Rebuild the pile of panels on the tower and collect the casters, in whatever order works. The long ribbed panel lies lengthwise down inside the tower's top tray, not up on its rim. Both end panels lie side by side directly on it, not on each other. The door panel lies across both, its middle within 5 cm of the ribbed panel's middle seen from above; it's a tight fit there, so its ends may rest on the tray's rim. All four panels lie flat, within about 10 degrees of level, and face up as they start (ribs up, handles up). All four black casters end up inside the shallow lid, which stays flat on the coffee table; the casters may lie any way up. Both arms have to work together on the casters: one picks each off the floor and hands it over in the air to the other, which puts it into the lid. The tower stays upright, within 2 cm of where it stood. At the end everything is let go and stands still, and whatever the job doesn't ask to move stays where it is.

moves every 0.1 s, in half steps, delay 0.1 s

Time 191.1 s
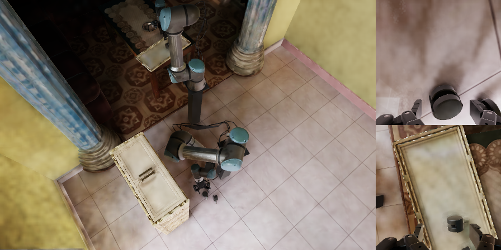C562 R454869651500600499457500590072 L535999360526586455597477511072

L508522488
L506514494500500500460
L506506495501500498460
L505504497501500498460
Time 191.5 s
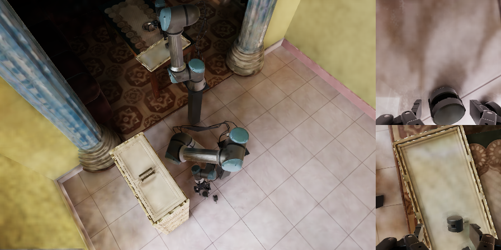C562 R454869651500600499457500590072 L536999359526586455597477511066

L503502499
L503502499500500500460
L502500501500500500460
L502470501500500500460
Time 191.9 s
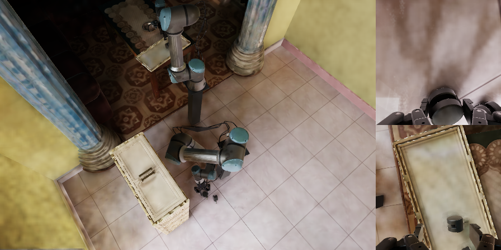C562 R454869651500600499457500590072 L536999359526585455597476511054

L502442501500500500460
L502412501
L500394500
L500414500
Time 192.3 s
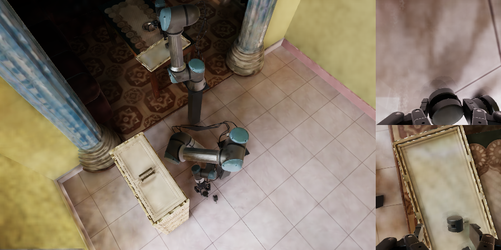C562 R454869651500600499457500590072 L536999359526585455597476511054

L500440500
L500464500
L500482500
L500492500
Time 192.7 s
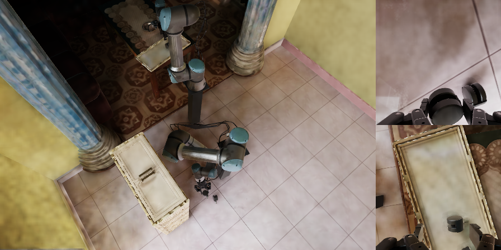C562 R454869651500600499457500590072 L536999359526585455597476511054

L500496500
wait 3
L497500503
L486500510506506502490
L472500523511514504490
L451498537517526505490
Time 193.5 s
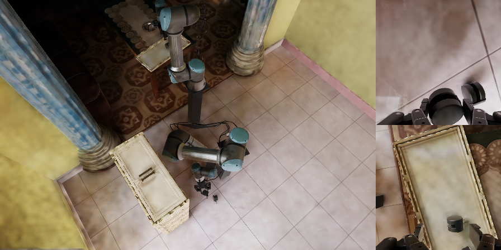C562 R454869651500600499457500590072 L535999360525586456597477510054

L430496556525538508490
L410492572530550511490
L392486590535560515490
L378476609538572518490
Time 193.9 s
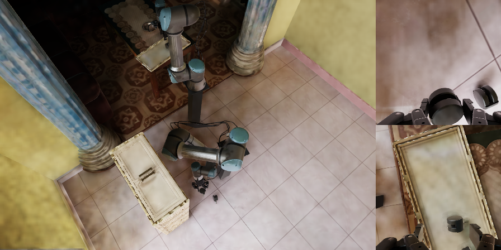C562 R454869651500600499457500590072 L527999367515591462598480492054

L369466624539582523490
L362452641540592527490
L359440655539600531490
L359424668537606535490
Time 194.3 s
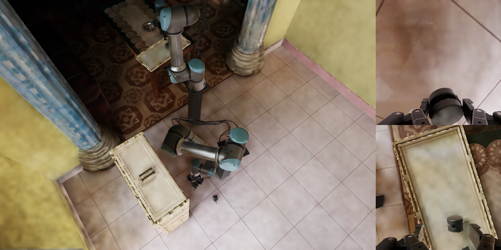C562 R454869651500600499457500590072 L508999384492597478587496452054

L365410676534612540490
L374394683530614545490
L385382686526616550490
L398370684523616555490
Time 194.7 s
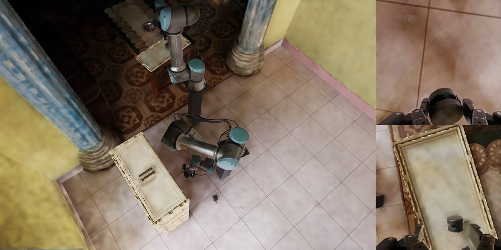C562 R454869651500600499457500590072 L494999402472596498560515422054

L414362681518612558490
L429358675514608561490
L445356663512600562490
L459360651508592561490
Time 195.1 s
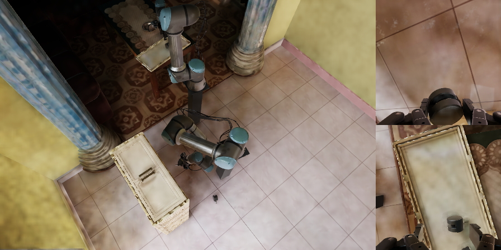C562 R454869651500600499457500590072 L483990424455586522513531406054

L473368634507582559490
L484380617504572554490
L492394598504560547490
L496414579503548539490
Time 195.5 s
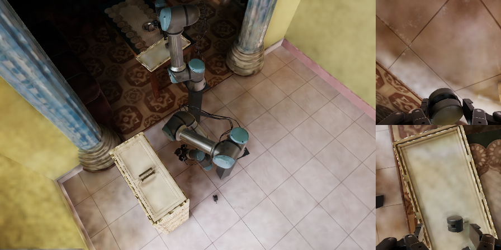C562 R454869651500600499457500590072 L480974439446574541474532409054

L499436556502534528490
L501460536500522519490
L502478521501512511490
L501488511500506506490
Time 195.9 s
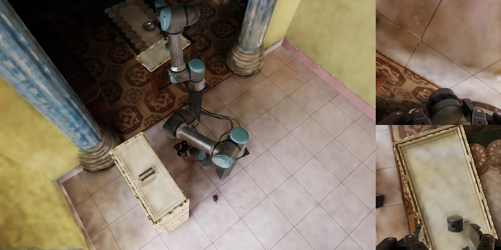C562 R454869651500600499457500590072 L480967445444567549459529414054

L500494506
L501498504
hold
hold
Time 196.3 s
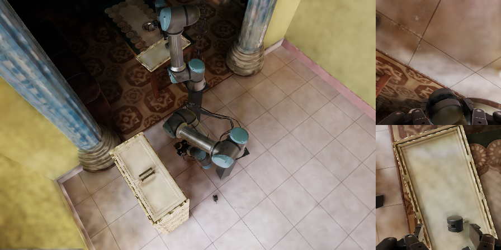C562 R454870651500600499456501590072 L480966446444566550457528414054

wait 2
R484512483498496499500
R445540435489488496500
R396578363478478491500
R357618279466466483500
R379602303471470485500
R378620248465462479500
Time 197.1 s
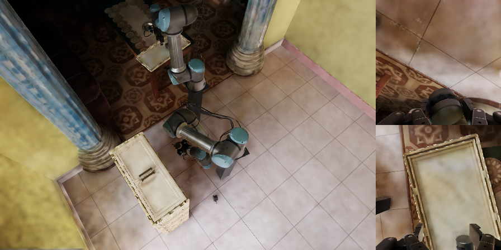C562 R441879634504599490449511585072 L480966446444566550457528414054

R418588307474472481500
R424602260472466476500
R450576317479474481500
R459586282476470476500
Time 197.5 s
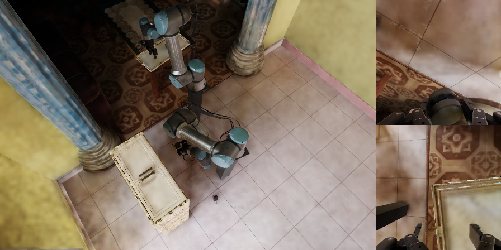C562 R430891609514597480439525576072 L480966446444566550457528414054

R477582279477468474500
R486572303481472475500
R495552354487480481500
R501532408491486489500
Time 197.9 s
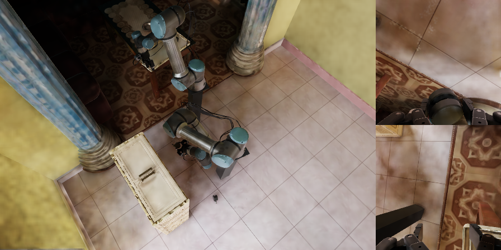C562 R427900585526593474434537565072 L480966446444566550457528414054

R503516451495492494500
R502508473
R502504486
R500502492
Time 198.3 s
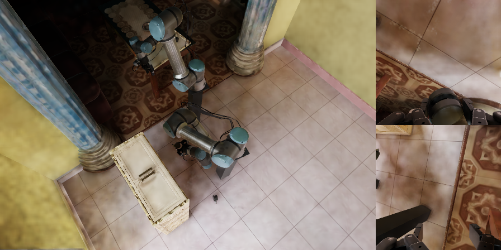C562 R427901579529592473433540562072 L480966446444566550457528414054

R501502496
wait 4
R493510481496500499500
R475536432489500496500
R456574354478498491500
R444616264466498483500
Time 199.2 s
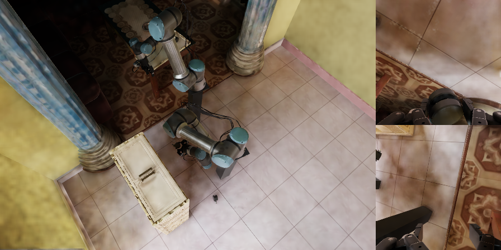C562 R426904574531591471433542561072 L480966446444566550457528414053

R453602290469498484500
R468630220464498476500
R485598286473498479500
R514626213466498466500
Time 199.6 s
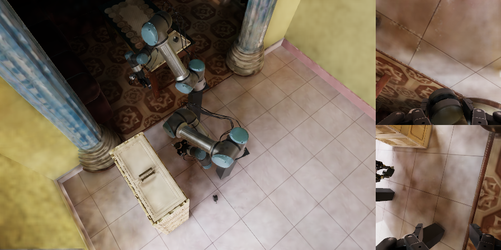C562 R420918545538583458436556553072 L480966446444566550457528414053

R519596278475498473500
R562624207471498459500
R558596275479500468500
R607620217477500453500
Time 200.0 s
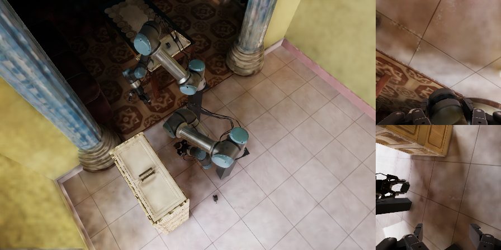C562 R425933510550570449446571544072 L480966446444566550457528414053

R592592286484500464500
R644612247486500452500
R618586311491498462500
R664600290492498451500
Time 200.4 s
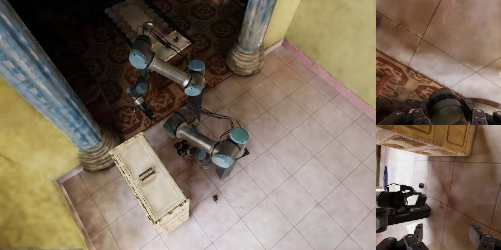C562 R437944485560558445458582540072 L480966446444566550457528414053

R630574346495498463500
R662582339499498458500
R669578356500498458500
R651568380503498463500
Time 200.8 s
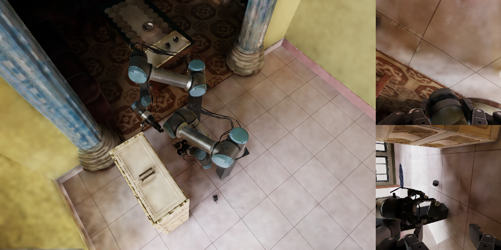C562 R455954465570545444472588538072 L480966446444566550457528414053

R612550416502500473500
R570530451501500484500
R537516474501500490500
R517508486
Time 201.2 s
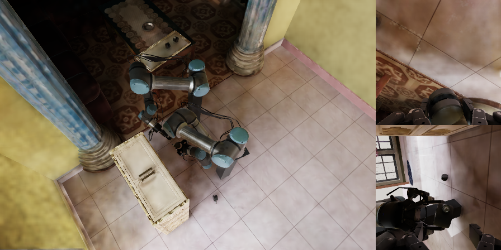C562 R468959455574538445482591538072 L480966446444566550457528414053

R506504494
R503502497
hold
hold
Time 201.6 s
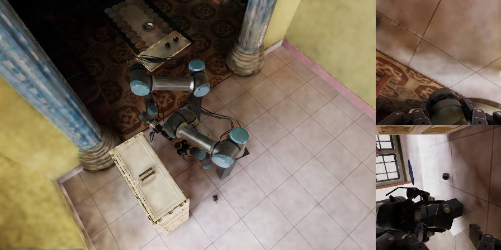C562 R470960454575537445483591538072 L480966446444566550457528414053

hold
R524516478
R572544443
R599558426
R589550436
R566536456
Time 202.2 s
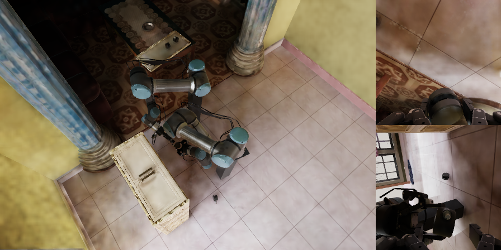C562 R477965448575537445483591538072 L480966446444566550457528414053

R539520475
R521510488
R510504495
R505502497
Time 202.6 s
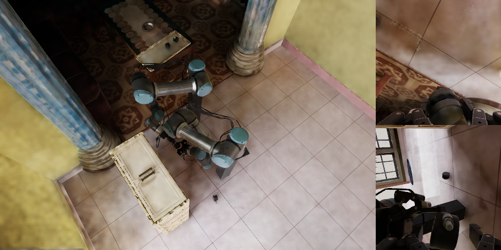C562 R482967445575537445483591538072 L480966446444566550457528414053

hold
hold
hold
R500498500500500500460
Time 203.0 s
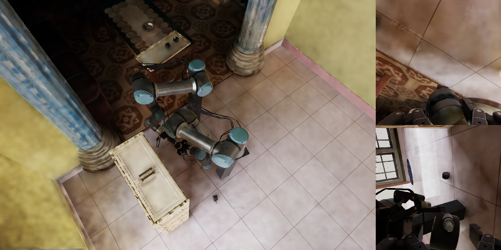C562 R482967445575537445483591538072 L480966446444566550457528414053

R500498500500500500460
R500498500500500500460
hold
R497500501499500502460
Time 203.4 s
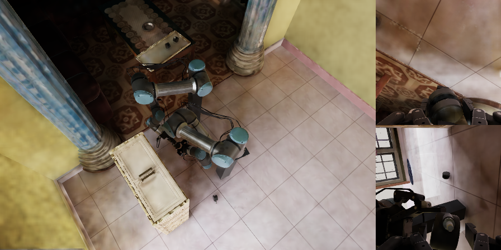C562 R482967445575537445483591538043 L480966446444566549457528414053

R497500501499500502460
R497500501499500502461 L500498500500500500460
R497500501500500500461 L500498500500500500460
R497500501500500500461 L500498500500500500460
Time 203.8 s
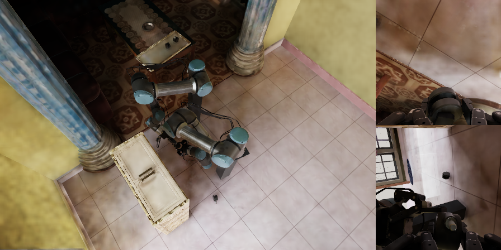C562 R482967445575537445483591538039 L480966446444567549457528414052

hold
L500498500500500500520
L500498500502500501520
L498498499502500501520
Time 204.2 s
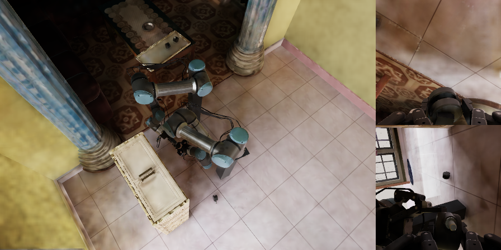C562 R483967445575537445483591538039 L480966446444567549457528414052

L497498501502500501520
L498500499500500500517
R496500499500500500463
R498500499500500500464
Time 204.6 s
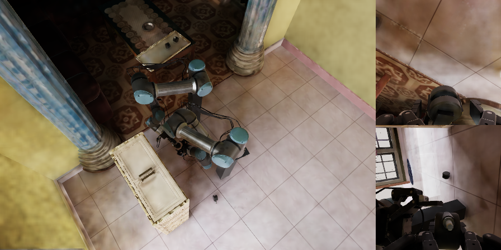C562 R482967445575537445483591538037 L480966446444566550457528414072

R498500499500500500464
hold
R479482506
R458464512
R431442520
R413426525
R397410535499504504490
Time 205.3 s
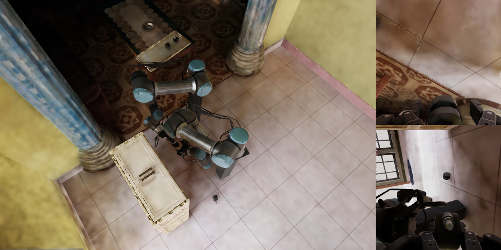C562 R477963447575537445483591538037 L480966446444567550457528414072

R388398543498506508490
R381386553496512513490
R378378560495516517490
R407404549495514515490
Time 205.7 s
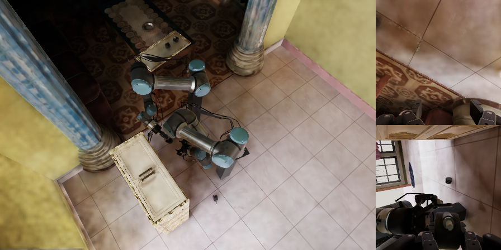C562 R461949453571540441481591538037 L480966446444566550457528414072

R405402554495514517490
R404398558496516520490
R398386571495518524490
R395374580496522526490
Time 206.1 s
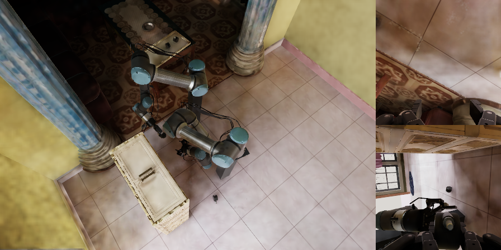C562 R449937460563544436476590537037 L480966446444566550457528414072

R421400565496516520490
R425396573497518522490
R427392578497518522490
R427380592498522527490
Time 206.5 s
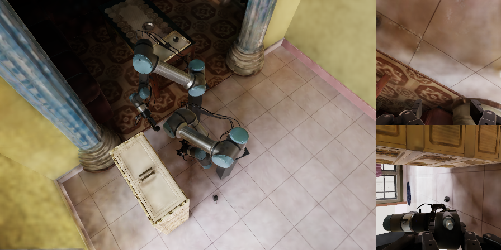C562 R440925467555548431471588538037 L480966446444566550457528414072

R426370603499524529490
R445398583499518523490
R451396589501520523490
R457392596500520525490
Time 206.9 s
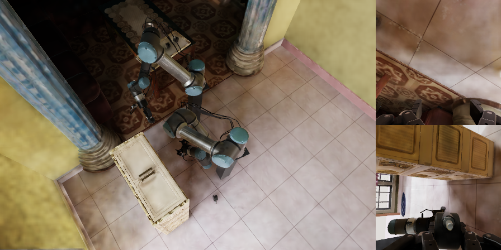C562 R432911478543553427465585540037 L480966446444566550457528414072

R463382610504524528490
R468372622504526533490
R480400597504522526490
R489398603508524528490
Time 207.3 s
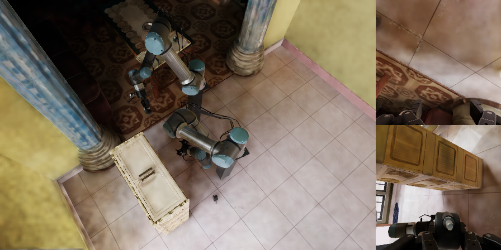C562 R427896493527559424459579546037 L480966446444566550457528414072

R496396608509526530490
R500398607509526530490
R503402606510526528490
R505428577508518521490
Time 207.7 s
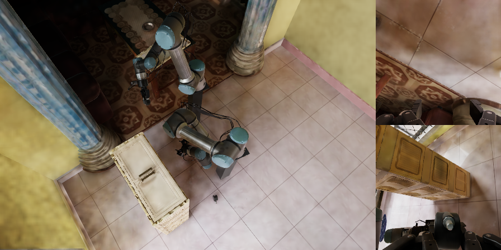C562 R426885504514563424455572552037 L480966446444566550457528414072

R505454550506512514490
R504476526504506508490
R505488512
R503494505
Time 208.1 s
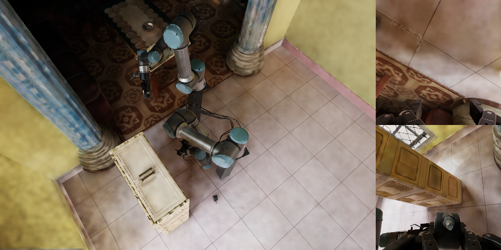C562 R426879510506566425453568556037 L480966446444566550457528414072

hold
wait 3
R492508527504502501490
R466530602519508506490
R440560720539516510490
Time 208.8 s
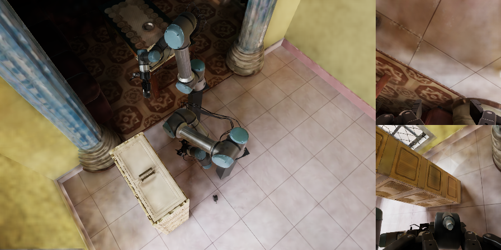C562 R426879512505567426454567557037 L480966446444566550457528414072

R443556709537514509490
R441578821556522509490
R459560758544518506490
R473546699535514503490
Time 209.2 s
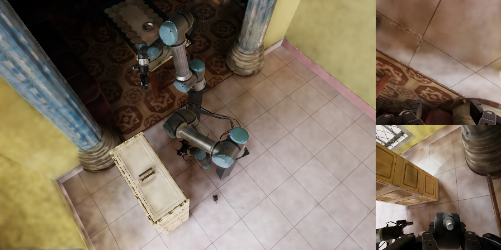C562 R418888546497581441456552573037 L480966446444566550457528414072

R491558795551522499490
R499546737540518500490
R535560869561530494490
R536548799548526494490
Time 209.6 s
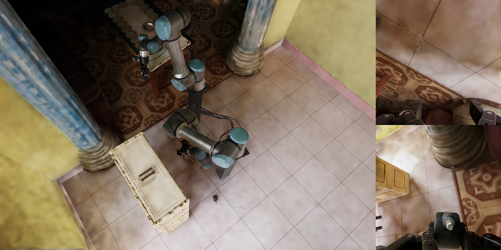C562 R417893572493589455462539584037 L480966446444566550457528414072

R535534729537520495490
R578538799550528488490
R568528733539522489490
R618530812552532483490
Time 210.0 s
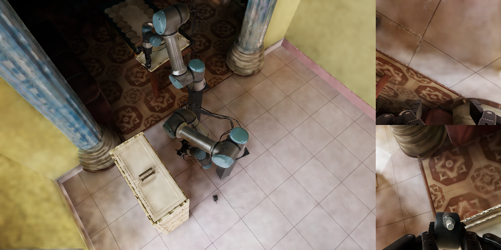C562 R423898607492596474472523593037 L480966446444566550457528414072

R600522743540526485490
R630518761543530482490
R600512689531522487490
R594508661527520487490
